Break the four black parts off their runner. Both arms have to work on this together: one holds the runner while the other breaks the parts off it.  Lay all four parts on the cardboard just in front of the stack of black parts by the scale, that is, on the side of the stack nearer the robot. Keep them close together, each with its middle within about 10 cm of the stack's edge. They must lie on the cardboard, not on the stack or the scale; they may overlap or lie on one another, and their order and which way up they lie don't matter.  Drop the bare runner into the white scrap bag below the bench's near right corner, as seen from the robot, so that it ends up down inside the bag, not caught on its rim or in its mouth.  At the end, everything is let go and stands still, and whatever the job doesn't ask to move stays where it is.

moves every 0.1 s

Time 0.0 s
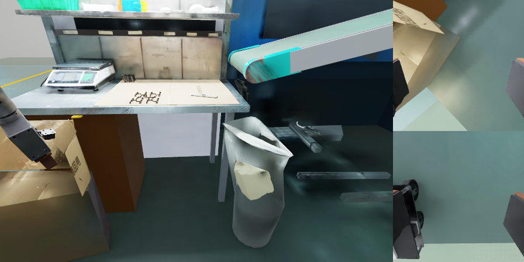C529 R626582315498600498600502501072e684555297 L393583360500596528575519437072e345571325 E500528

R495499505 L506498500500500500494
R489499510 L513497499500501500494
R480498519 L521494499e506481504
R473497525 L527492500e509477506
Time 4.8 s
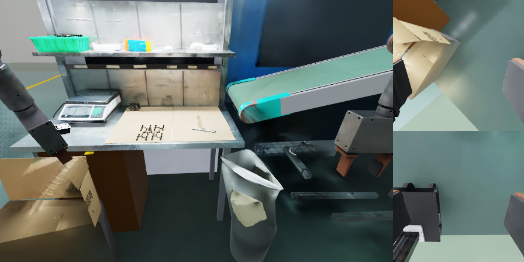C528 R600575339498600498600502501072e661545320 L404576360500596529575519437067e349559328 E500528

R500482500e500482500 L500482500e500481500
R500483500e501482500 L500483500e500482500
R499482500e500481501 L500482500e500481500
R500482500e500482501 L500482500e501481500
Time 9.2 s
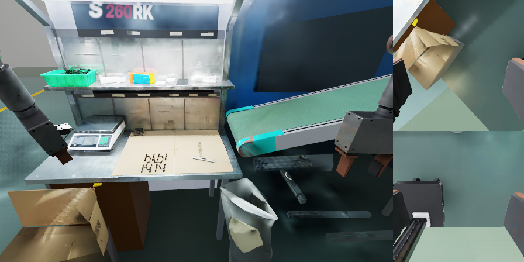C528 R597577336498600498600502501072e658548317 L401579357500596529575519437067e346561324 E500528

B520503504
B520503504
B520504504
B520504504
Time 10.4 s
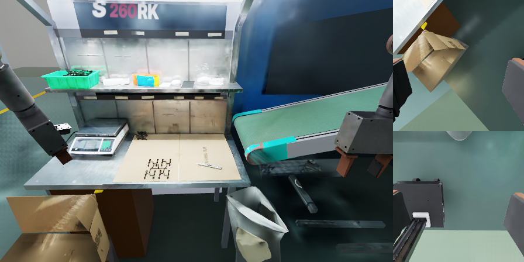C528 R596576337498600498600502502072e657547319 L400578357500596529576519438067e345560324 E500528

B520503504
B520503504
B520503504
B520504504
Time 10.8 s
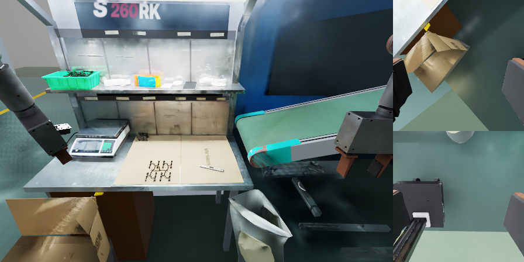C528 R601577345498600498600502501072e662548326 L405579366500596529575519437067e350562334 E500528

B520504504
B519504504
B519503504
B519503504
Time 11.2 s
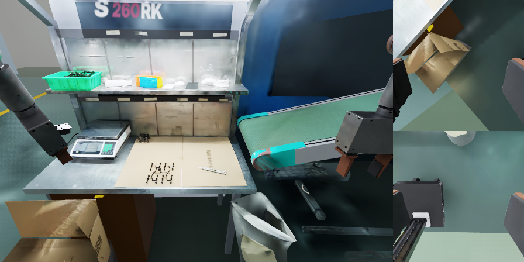C528 R600577341498600498600502501072e660547323 L403578362500596529575519437067e349561330 E500528

B520503504
B520503504
B520503504
B520503504
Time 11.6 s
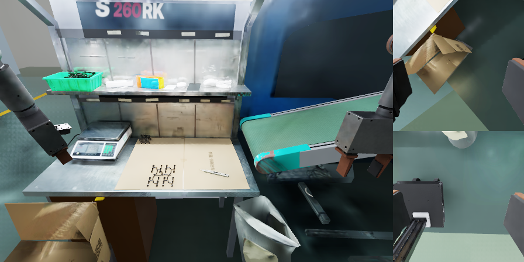C528 R602576343498600498600502502072e663546325 L406577362500596529576519438067e351560329 E500528

B520503504
B520503504
B520503504
B519503504
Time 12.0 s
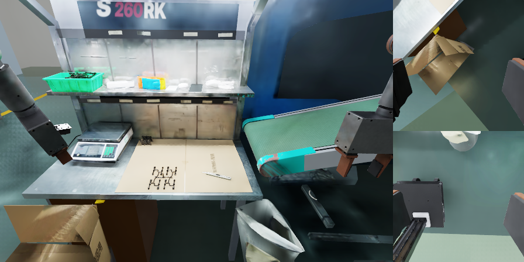C528 R602576338498600498600502501072e663546320 L405577360500596529575519437067e351560327 E500528

B519503504
B519503504
B519504504
B520504504
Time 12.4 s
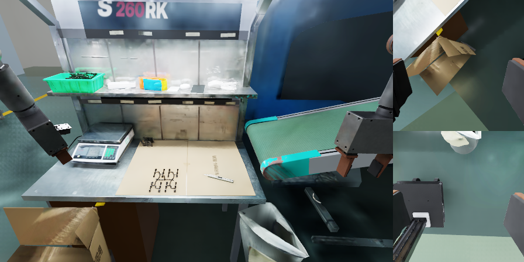C528 R600579341498600498600502502072e662549323 L404580361500596529576519438067e350563328 E500528

B520504504
B520503504
B520503504
B520503504
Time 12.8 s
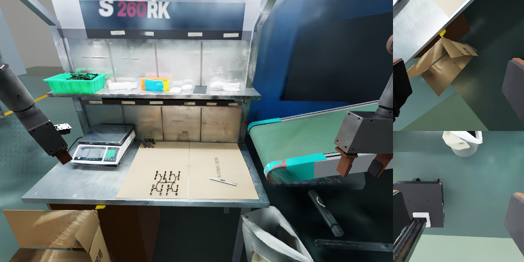C528 R600577341498600498600502501072e661547323 L404578362500596529575519437067e349561330 E500528

B520503504
B520503504
B520503504
B520503504
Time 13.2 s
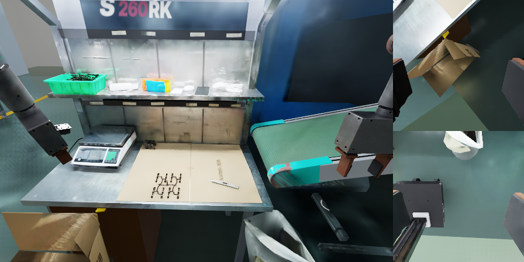C528 R600578340498600498600502501072e661549321 L403580360500596529576519437067e349562327 E500528

B520503504
B519503504
B519503504
B519503504
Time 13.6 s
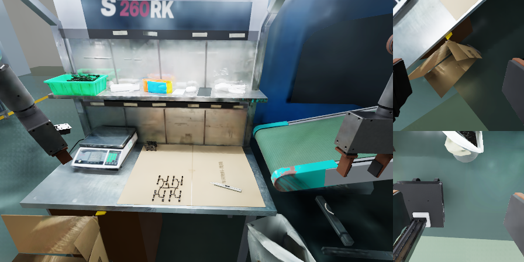C528 R602578340498600498600502501072e663549322 L406580361500596529575519437067e351562329 E500528

B520503504
B520503504
B520503504
B520503504
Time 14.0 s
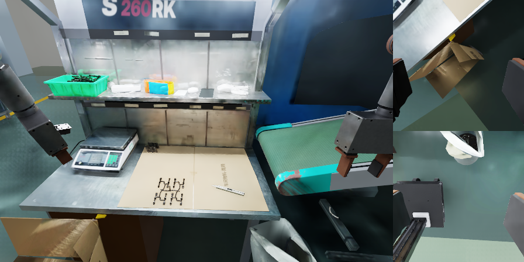C528 R600582342498600498600502501072e661552323 L404583363500596529575519437067e349566331 E500528

B520503504
B520503504
B520504504
B520504504
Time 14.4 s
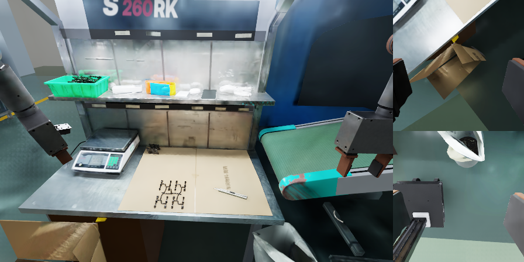C528 R600579339498600498600502501072e661549321 L403580359500596529576519437067e349563327 E500528

B519504504
B519503504
B519503505
B520503504
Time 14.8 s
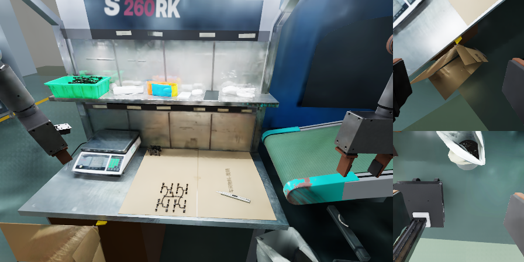C529 R602580337498600498600502501072e663551319 L405582358500596529575519437067e351564325 E500528

B520503504
B520503504
B520503504
B520503504
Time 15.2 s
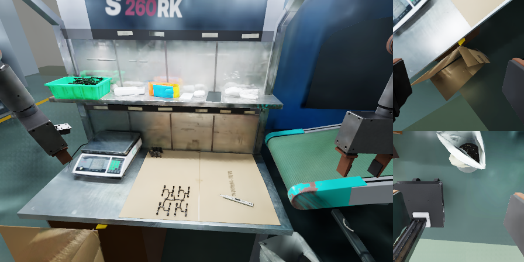C528 R599574338498600498600502502072e660545321 L403576358500596529576519438067e348559325 E500528

B520503504
B520503504
B520503504
B520503504
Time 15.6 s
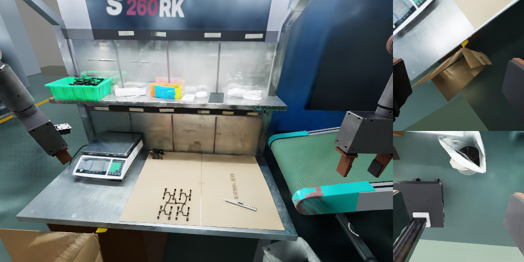C528 R600577342498600498600502502072e661547324 L404578363500596529576519437067e350561330 E500528

B519503504
B519503504
B519503504
B520503504
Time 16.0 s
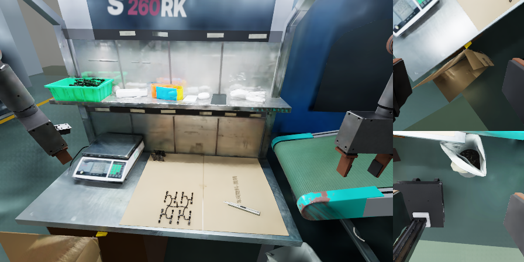C528 R601578336498600498600502500072e662549317 L405580360500596529574519436067e350562328 E500528

B520503504
B520503504
B520503504
B520503504
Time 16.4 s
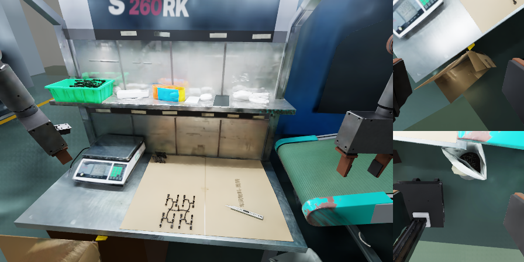C528 R598578342498600498600502503072e659548325 L401579360499596529576519438067e347562327 E500528

B520503504
B520503504
B520503504
B520503504
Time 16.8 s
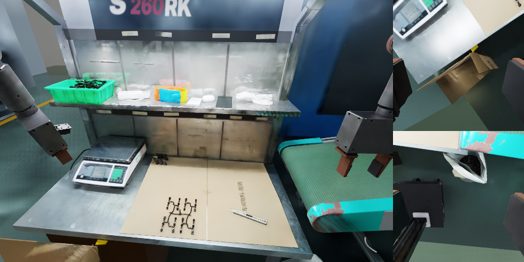C529 R600579339498600498600502501072e660550321 L403581361500596529575519437067e348563328 E500528

B520503504
B519503504
B519503504
B519503504
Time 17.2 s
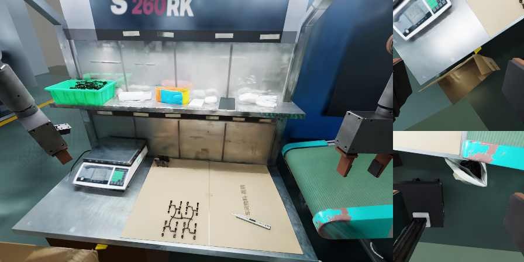C529 R600578340498600498600502501072e661549321 L404580361500596529575519437067e349563329 E500528

B520503504
B520503504
B520503504
B520503504
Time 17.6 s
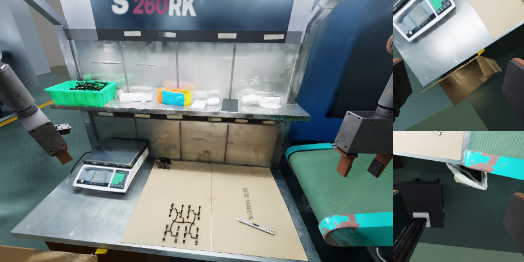C528 R600575339498600498600502501072e661545320 L404576360500596529575519437067e349559328 E500528

B520503504
B520503505
B520503505
B520503504
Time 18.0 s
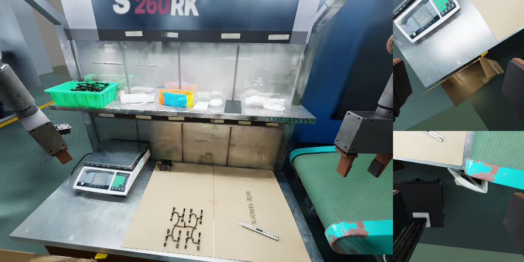C528 R597577339498600498600502501072e658547320 L400578359500596529576519437067e346561326 E500528

B520503504
B520503504
B519503504
B519503504
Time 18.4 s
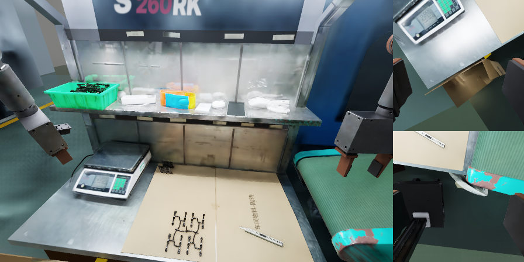C528 R601575342498600498600502500072e662546324 L405577365500596529575519436067e350559333 E500528

B519503504
B520503504
B520503504
B520503504
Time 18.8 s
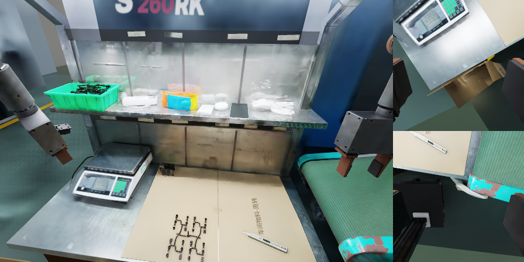C529 R600578339498600498600502502072e661549321 L404580359500596529576519437067e349562326 E500528

B520503504
B520503504
B520503504
B520503504
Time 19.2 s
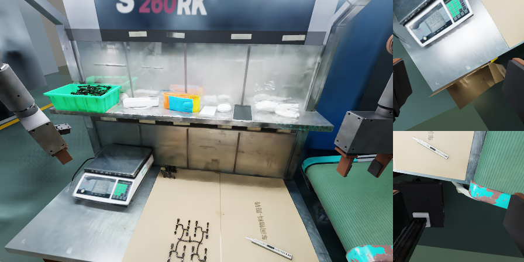C529 R600580337498600498600502500072e661550318 L404581361500596529575519436067e349564329 E500528

B520503504
B520503504
B520503504
B520503504
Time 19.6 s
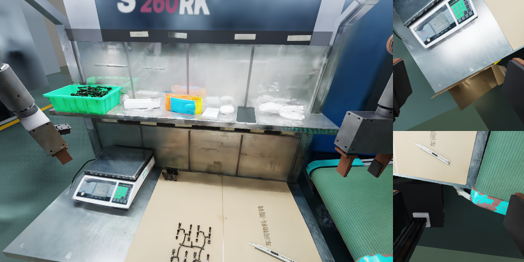C528 R602581338498600498600502502072e663552320 L406583357500596529576519438067e351565324 E500528

B519503504
B519503504
B514503503
B510502502
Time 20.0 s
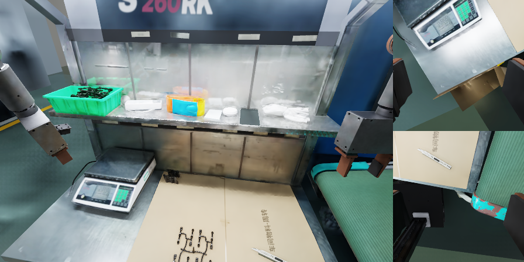C529 R598580342498600498600502501072e659550323 L402581363500596529575519437067e347564331 E500528

B506501501
hold
hold
hold
hold
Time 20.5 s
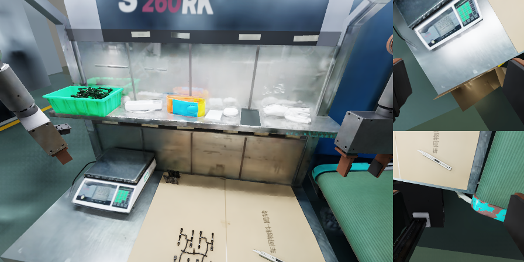C529 R603578340498600498600502503072e663549323 L406580358499596529576519438067e352563325 E500528

R493504501500500500462 L504505502499502499500
R487509501500501500462 L509510504499504498500
R476517502500501499482 L516518507499507496500
R468523503e484498511 L521524510499510495500
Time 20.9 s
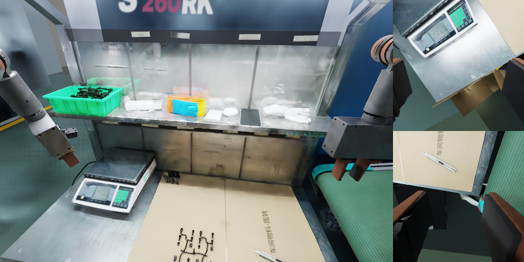C529 R595584341498600498600502501037e659550326 L410585361506596528572516432067e352568325 E500528

R460529503500501499500e479500514 L528532513498513494500
R456532503 L533538514497515493500
R455534502500501499500 L534540514497515492500e516542500
R453534502500502499500 L536542516497516491500e518543499
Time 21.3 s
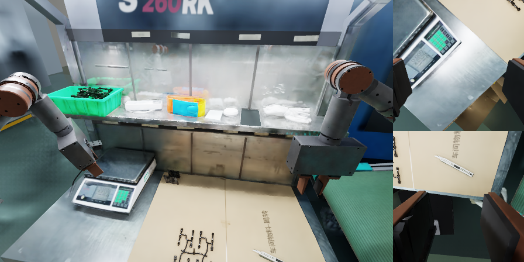C529 R576597342499600499600501498036e647553333 L424601368522595522555507417067e356582326 E500528

R453534503 L537542515497516491500
R453535503499501499500 L534540515497515492500
R453535502499502499500 L529535512497513494500
R453534502500502499500 L525529510498510495500
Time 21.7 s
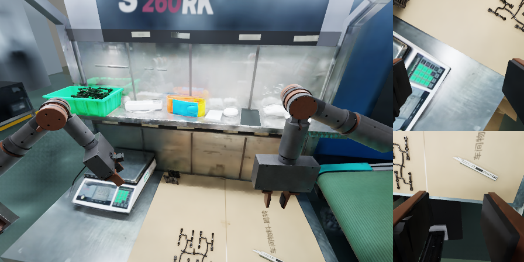C529 R556612343500600499600500495036e630560340 L438616375537592513537499407067e362593325 E500528

R453534502 L518520508499507496500
R453535502500501499500 L512514505499505497500
R453535502499502499500 L506506502499503498500
R453534502499502499500
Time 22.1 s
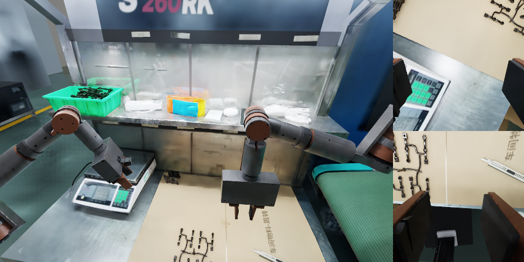C529 R536626344501600499600499492036e611567342 L442621377541591510530496405067e365596325 E500528

R452534502
R452534502500502499500
R453535501
R453534501500502499500
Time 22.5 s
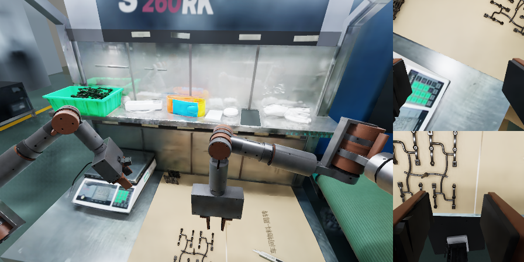C529 R516641345502600500599498488036e591574340 L442621377541591510530496405067e365596325 E500528

R458531501
R463527500500501499500
R473519500
R481513499
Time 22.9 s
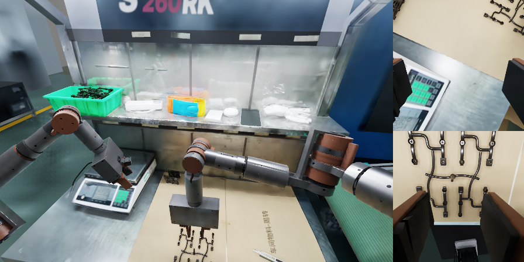C529 R503651345503600500599497487036e577579335 L442621377541591510530496405067e365596325 E500528

R491506500
R497502499
hold
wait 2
R501506500
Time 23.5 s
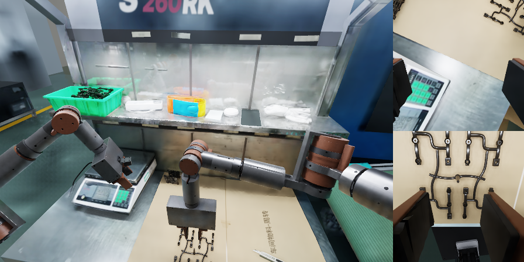C529 R501652345503600500599497487036e575580334 L442621377541591510530496405067e365596325 E500528

R501513500500501500500
R502525500
R503533500499502500500
R503534499
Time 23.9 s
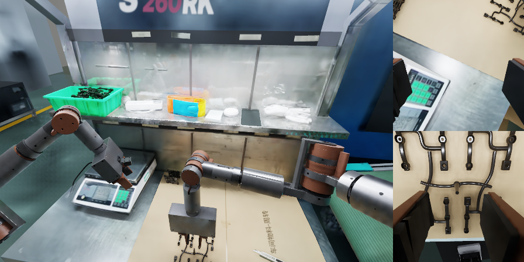C529 R502663346503600499599497484036e575585333 L442621377541591510530496405067e365596325 E500528

R501532499
R500525498
R501519498
R501514499
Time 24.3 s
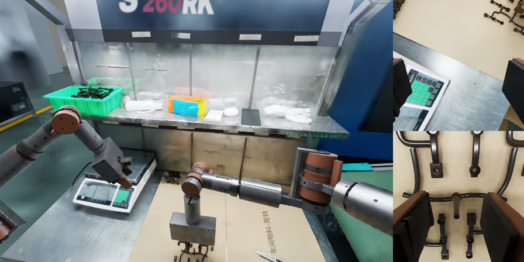C529 R502673345503600499599497484036e575590332 L442621377541591510530496405067e365596325 E500528

R501512500
R500506500
hold
hold
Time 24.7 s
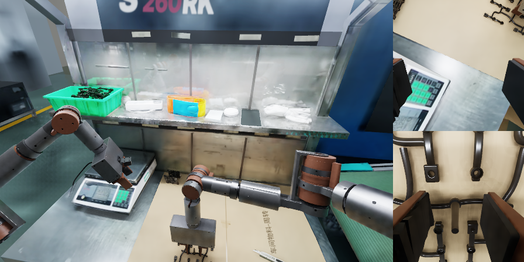C529 R502675345503600499599496484036e575592331 L442621377541591510530496405067e365596325 E500528

hold
R500500500500500500465
R500500500500500500465
R500500500500500500485
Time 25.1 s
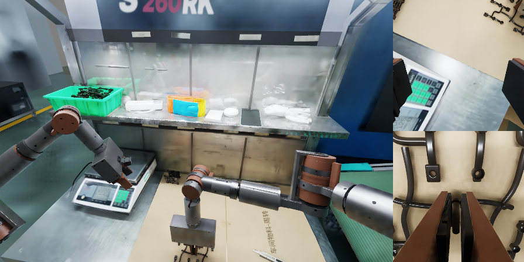C529 R502675345503600499599496484006e575592331 L442621377541591510530496405067e365596325 E500528

R500500500500500500495
R500500500500500500495
R500500500500500500495
R500491500
R500483499
R501477503500503501495
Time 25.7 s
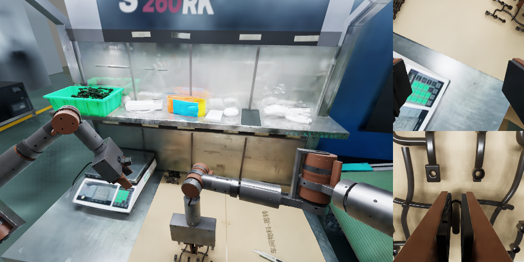C529 R502671345503600499599496483006e575590332 L442621377541591510530496405067e365596325 E500528

R500472506500506501495
R501475511500520502495 L505503499501501500500
R501480514500534504495 L511506497
R504483516499538504495 L521511494501503500500
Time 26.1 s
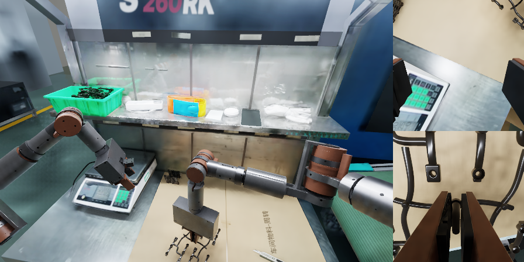C529 R503662350499600498586500449006e579586334 L445623377541591510529498404067e367598325 E500528

R504484517499538504495 L528514493502505500500
R503484518499539505495 L537518490503506500500
R503484518499539505495 L543522488503507500500
R504485518499536504495 L545523487503507500500
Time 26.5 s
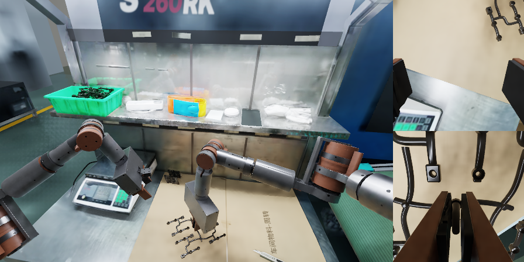C529 R504655357491600498542502409006e584585336 L461631374542590511520502402067e376602326 E500528

R504486516499534504495 L546523487503507499500
R503489512499525503495 L540520488502507499500
R502492509499517502495 L533517490502506500500
R500496504500508501495 L523512494502503500500
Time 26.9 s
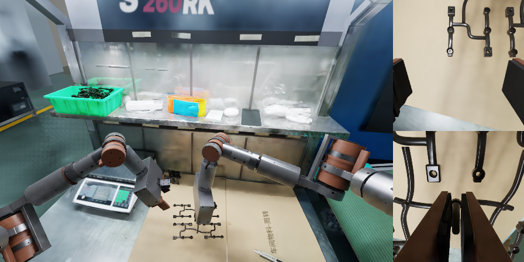C529 R504651361487599501510502401006e587585337 L477639370543589510511506401067e386607326 E500528

L516508495501502500500
L508504497
Re499504499 L503501499
Re499504499
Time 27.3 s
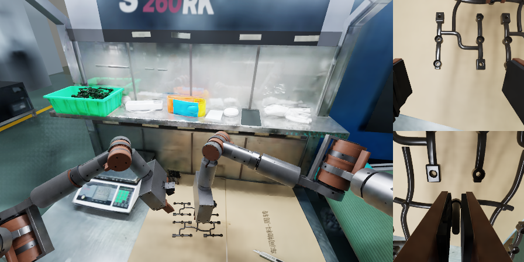C529 R504651362487599502509503400006e587585337 L480640369544589510510506401067e388608326 E500528

hold
hold
hold
hold
L503505500500501499500
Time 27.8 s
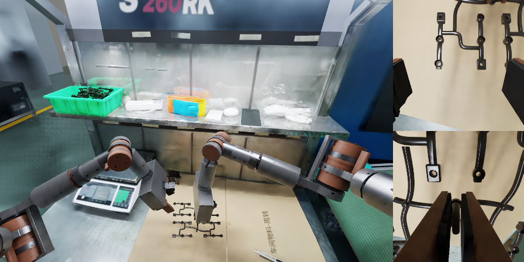C529 R504651362487599502509503400006e587585337 L480641370544589510510506401067e388608326 E500528

L506510500499502499500
L509515499498501499500
L511518500499501498500
L510518499
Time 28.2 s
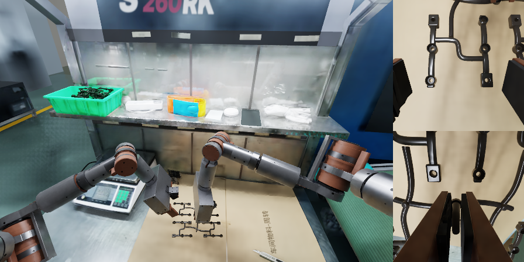C529 R504651362487599502509503400006e587585337 L484647370546588508508505400067e390611324 E500528

L508516500
L507513500
L505510500
L502505500499500500460
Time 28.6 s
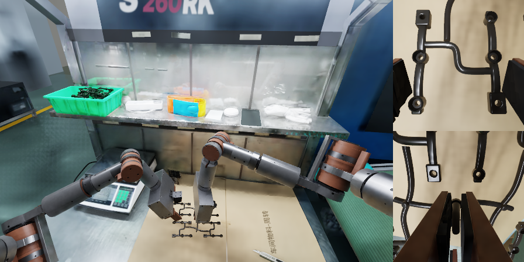C529 R504651362487599502509503400006e587585337 L486652370546588508508505400061e392613323 E500528

L501501500500500500460
L501500500500500500460
L500500500500500500460
L500500500500500500460
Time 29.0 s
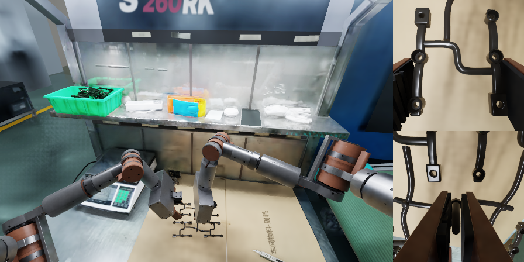C529 R504651362487599502509503400006e587585337 L487652370546588508508505400055e393612323 E500528

L500498499495499500490
L500496499490499500490
L501495500486499500490
L502494500483498499490
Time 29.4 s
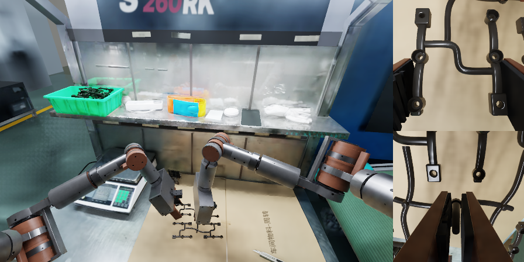C529 R504651361487599501510502400006e587586337 L487652370547588494509488401055e396608326 E500528

L502492501483498499490
L501493501483498499490
L501495502491498499490
L501498501
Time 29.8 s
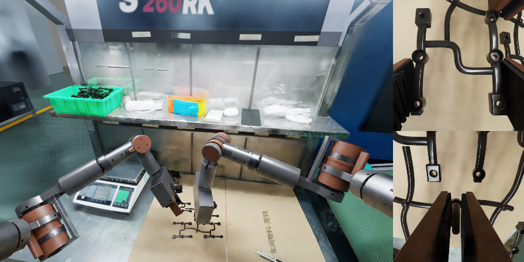C529 R504651362487599501509503400006e587586337 L487650370549585479511470405055e402603328 E500528

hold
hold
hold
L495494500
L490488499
